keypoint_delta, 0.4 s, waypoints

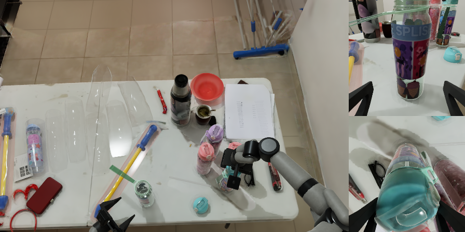R 218 1145 403, -1 100 0, -96 -1 29, 64. L -205 1253 277, 75 6 65, 65 0 -76, 87. Camera 1354, -1 88 48, 100 1 0

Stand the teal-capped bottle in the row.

R501478500491501504508501499 L500500500504500496498500503
